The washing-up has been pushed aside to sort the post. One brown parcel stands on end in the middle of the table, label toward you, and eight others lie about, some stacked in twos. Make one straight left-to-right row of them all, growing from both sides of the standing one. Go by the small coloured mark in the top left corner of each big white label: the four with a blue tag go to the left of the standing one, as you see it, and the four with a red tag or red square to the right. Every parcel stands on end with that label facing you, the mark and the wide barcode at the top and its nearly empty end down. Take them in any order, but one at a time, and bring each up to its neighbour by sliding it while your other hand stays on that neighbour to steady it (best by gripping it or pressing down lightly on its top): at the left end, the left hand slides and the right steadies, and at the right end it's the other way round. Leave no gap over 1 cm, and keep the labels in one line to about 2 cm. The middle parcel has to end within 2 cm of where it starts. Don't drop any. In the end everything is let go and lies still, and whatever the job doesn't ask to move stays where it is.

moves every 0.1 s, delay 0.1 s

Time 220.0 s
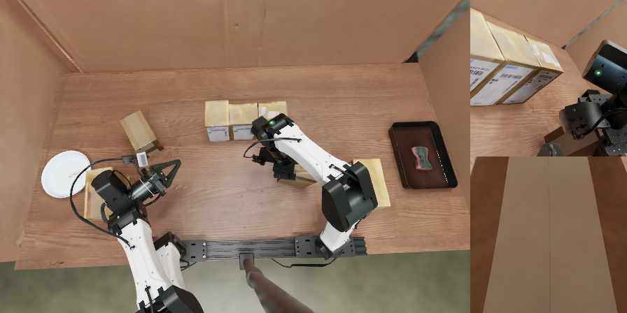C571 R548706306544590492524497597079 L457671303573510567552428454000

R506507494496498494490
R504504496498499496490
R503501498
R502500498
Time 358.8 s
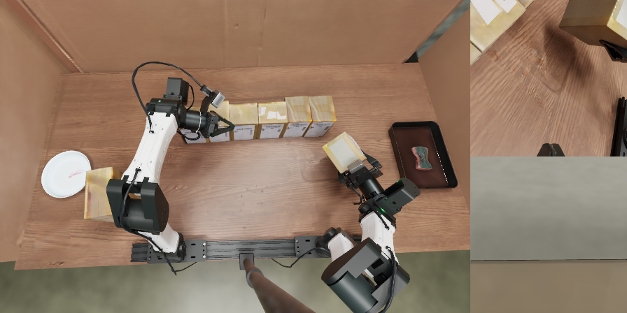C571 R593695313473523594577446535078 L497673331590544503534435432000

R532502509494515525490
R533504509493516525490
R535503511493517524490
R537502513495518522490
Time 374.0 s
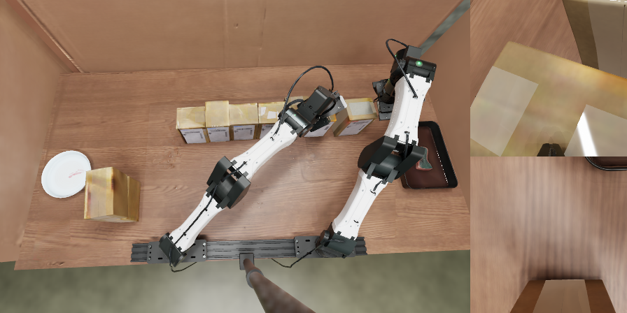C571 R633697359531594511502511401093 L574693356556564553545530416000

R518503498506492508500 L499492500
R507502496510489510460 L499496500
R497504496514485512460 L499499500
R491505493513483514460 L499502499
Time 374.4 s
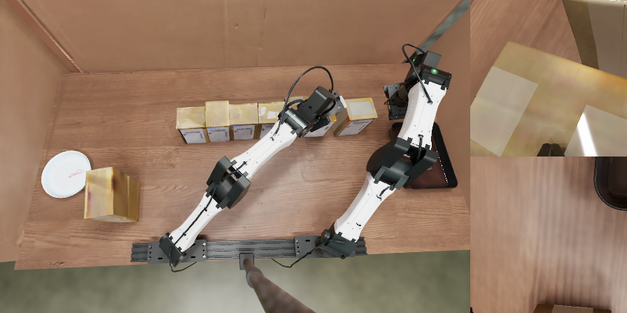C571 R638698359524594524508523403054 L574693356557563553546530416000

R490507493511483514460 L498504499
R490511496510483513460 L498506499
R491512501509483514477 L497508498
R494510504509483514500 L497511497
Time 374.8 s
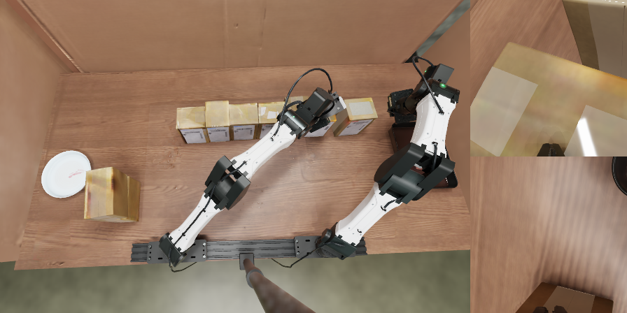C571 R637699356510593536518534408000 L574693356558561554546530417000

R498507508510483513500 L496512497
R499508507508487510500 L496512497
R499510507505491507500 L497512497
R499511507503494505500 L497512498
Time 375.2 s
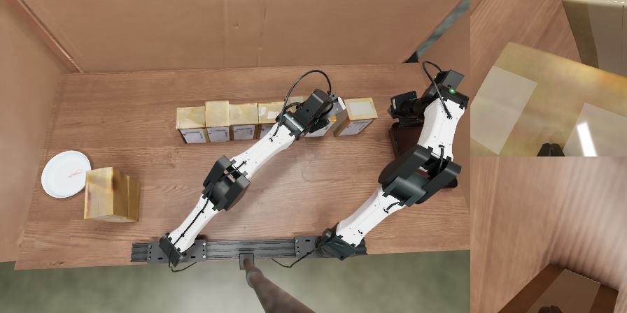C571 R636698356499590543525542413000 L574693355558560555547531417000

R500512506502496504500 L498512498
R502513506501497504500 L498512498
R502513505500498504500 L497512498
R503513504500498503500 L498511498
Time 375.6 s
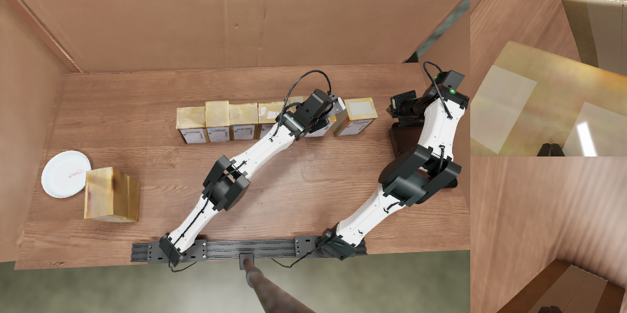C571 R636699358496589545527544414000 L574693355558560555546531417000

R502509501 L498511499
R502502500 L498511499
L498510499
L499510499
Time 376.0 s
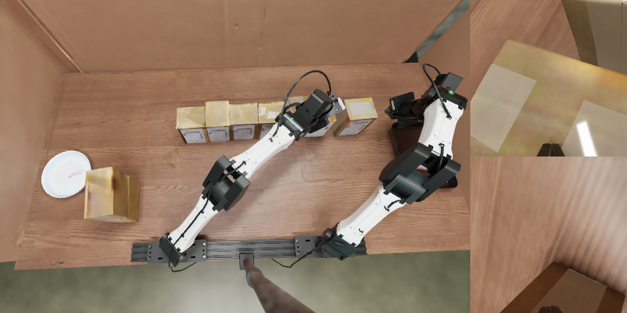C571 R636701358494589544527544415000 L574693355558560555546531417000

L499510499
L499509500
L499509500
L499509500
L499508500
L499508500
L499508500
R502501504503495505500 L500508500
R504502509507489510500 L500508499
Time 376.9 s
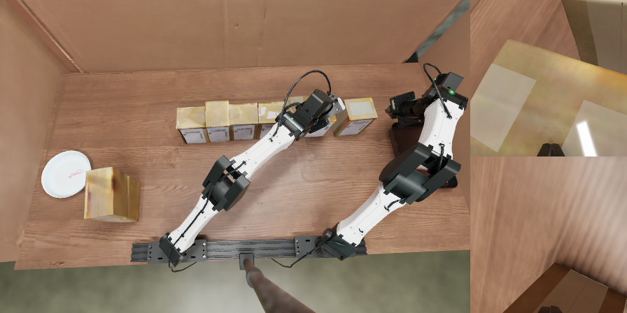C571 R636701358492589545527545415000 L574693355558560555546531417000

R500501508513485512500 L500508500
R493499505516482513500 L499508500
R483496502519481513500 L499508500
R478499502520480513500 L499508500
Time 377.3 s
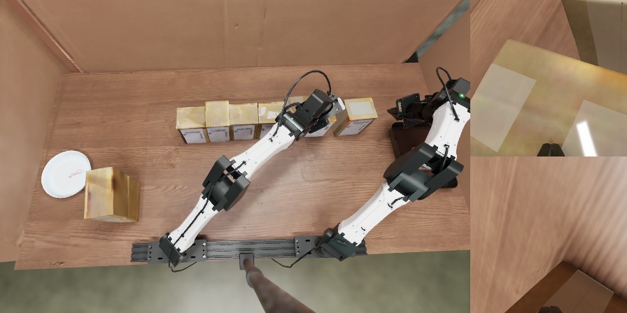C571 R638702359476581553532558425000 L574693355558561555546531417000

R477510499520480514500 L500508500
R479518498520480515500 L500508499
R483523497518484514500 L500508500
R485525497515487513500 L499508500
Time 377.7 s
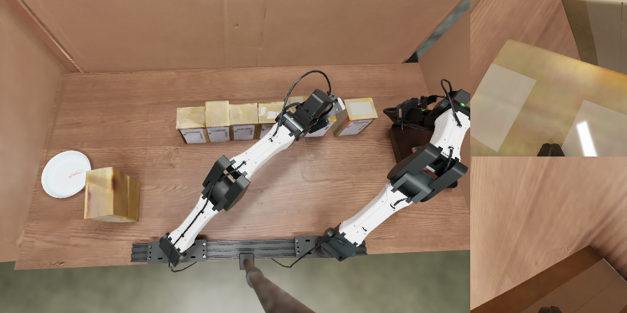C571 R635706359457566561535575443000 L574693355558561555546531417000

R485521497514490512500 L499508500
R486518498514491511500 L500508500
R480513497515492511500 L500508500
R474510496516493510500 L500508500
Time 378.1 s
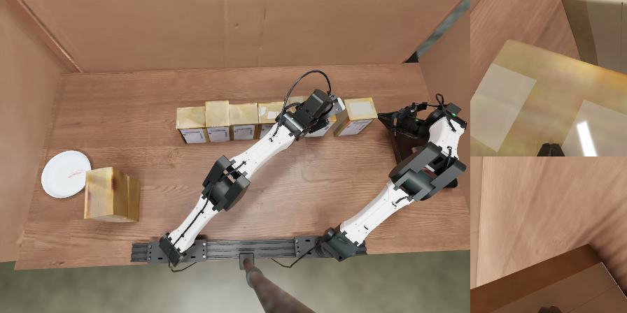C571 R633713359446554565532584457000 L574693355558561555546531417000

R466505496511494508500 L499508500
R463498496506496506500 L499508500
R471487499504498503500 L500508500
R471478502503498501500 L500508499
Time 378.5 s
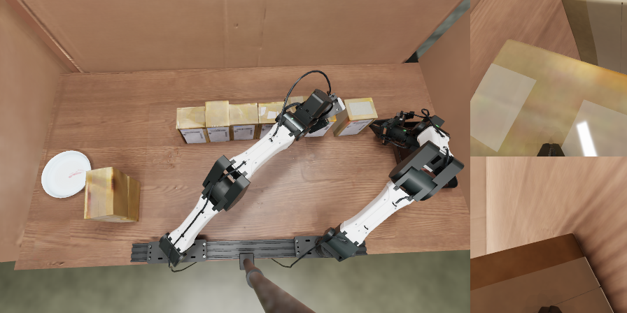C571 R626720357441546566528589463000 L574693355558561555546531417000

R472478502503498501500 L500508500
R473481500 L499508500
R475484500 L499508500
R476484500 L500508500
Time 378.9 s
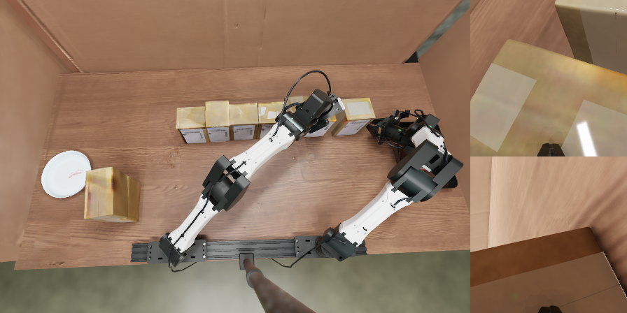C571 R622719357442546567529589465000 L574693355558561555546531417000

R477484500 L500508499
R477484500 L500508500
R479484500 L499508500
R481484500 L499508500
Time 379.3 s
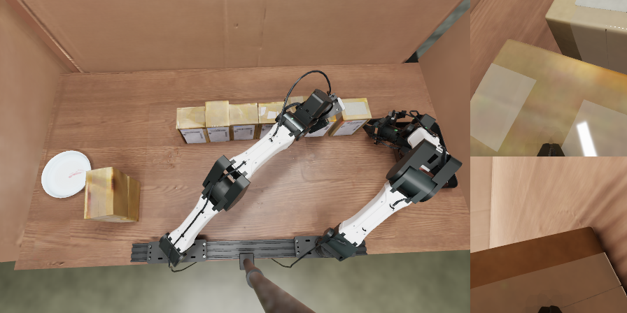C571 R619719357441545567528589465000 L574693355558561555546531417000

R482485500 L500508500
R483485500 L500508500
R483485500 L500508500
R484485500 L500508500
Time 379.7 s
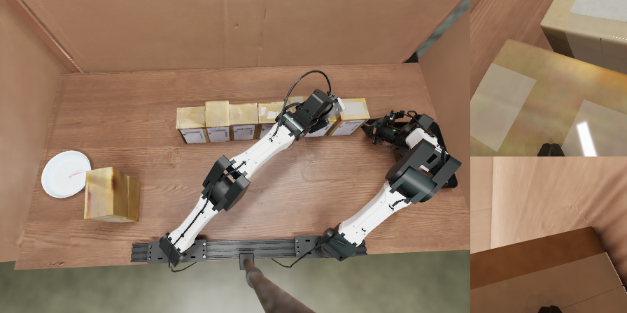C571 R618718357441545567528589464000 L574693355558561555546531417000

R485485500 L499508500
R486485500 L499508500
R486485500 L500508500
R489487501 L500508500
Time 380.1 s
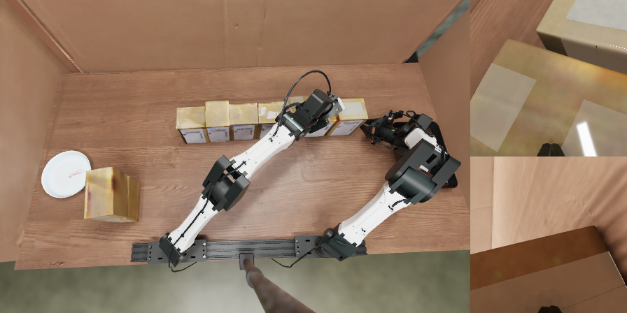C571 R615717357441545567528589465000 L574693355558561555546531417000

R494492500 L500508500
R498497499 L500508500
L499508500
L499508500
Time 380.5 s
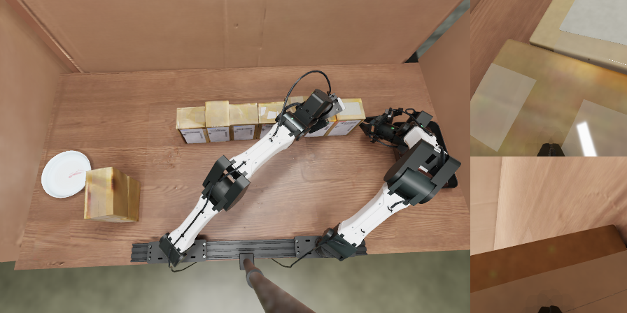C571 R614715357440545567529589466000 L574693355558561555546531417000

L500508500
R506500497500502500500 L500508500
R513500495500504500500 L500508500
R517500494499505500500 L500492500501500499500
R518500493499505500500 L501477501503500496500
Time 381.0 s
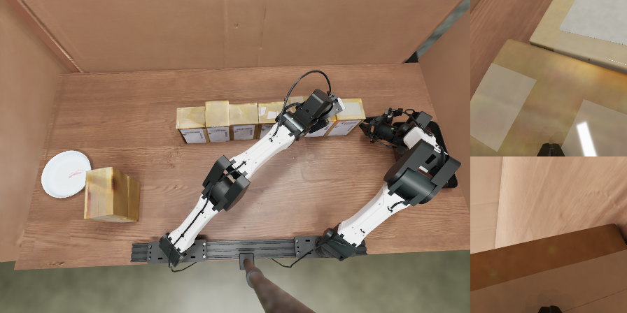C571 R614715357441544567528590466000 L574693355558561555546531417000

R521500492500505500500 L501464502505500495500
R525489492498505498500 L501451501507500493500
R527479492497504496500 L501438501509500491500
R531467491499503493500 L501436501509500490500
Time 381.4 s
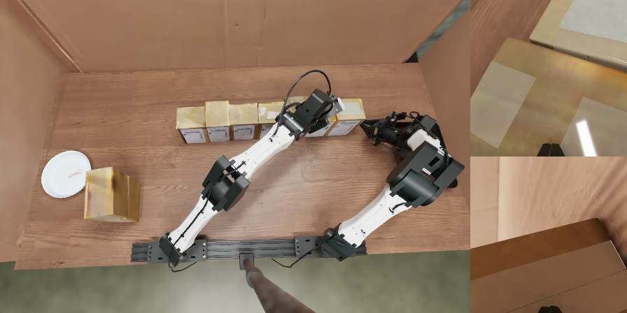C571 R617714353441546567522588459000 L573693355557561554546530417000

R536458490503503489500 L502433502510500490500
R533463490504503488500 L502432502510500489500
R531466486506501491500 L502433502510500489500
R527469481505500495500 L503434503510500489500
